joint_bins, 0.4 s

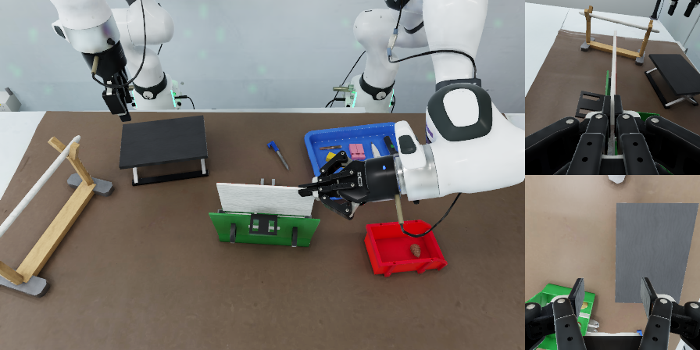R joints 1 -23 7 -123 4 102 90, 436 -322 299, 2 2 -100, -99 -17 -3, 60. L joints -13 29 -3 -76 -67 100 94, 670 65 310, -11 -90 -41, -99 5 14, 6. Camera 1034 -25 847, -60 1 -80, 1 100 1

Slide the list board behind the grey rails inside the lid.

128 128 128 128 128 128 128 176 128 128 127 128 128 129 128 0
